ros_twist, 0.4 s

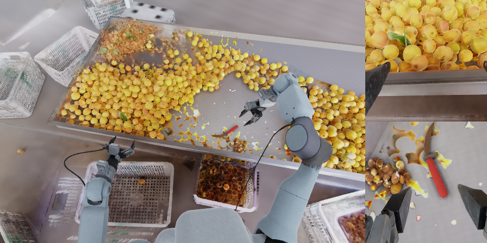R 590 -312 512, -9 47 -88, 98 20 1, 57. L 539 323 522, 92 -27 -29, -29 -96 -2, 101. Camera 54 55 1492, 50 -3 -87, -9 -100 -1

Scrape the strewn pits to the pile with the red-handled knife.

right_twist: {linear: {x: -0.002, y: -0.002, z: -0.003}, angular: {x: -0.01, y: -0.02, z: -0.01}}
right_gripper: {position: 0.058}
left_twist: {linear: {x: 0.000, y: 0.000, z: 0.000}, angular: {x: 0.00, y: 0.00, z: 0.00}}
left_gripper: {position: 0.101}
